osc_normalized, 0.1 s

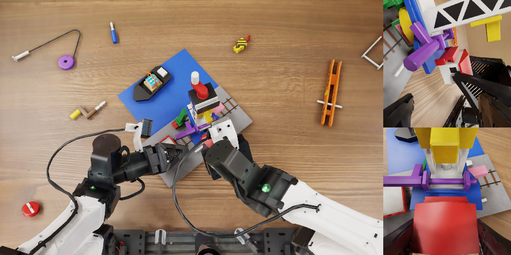R 235 -33 126, 65 28 -71, 39 -92 0, 56. L 216 62 128, 36 -88 -31, -14 -38 91, 62. Camera 29 21 890, 31 1 -95, -1 -100 -1

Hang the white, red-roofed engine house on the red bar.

[0.001, 0.000, -0.010, 0.000, 0.000, 0.000, 0.66, 0.000, 0.000, 0.000, 0.000, 0.000, 0.000, -0.37]
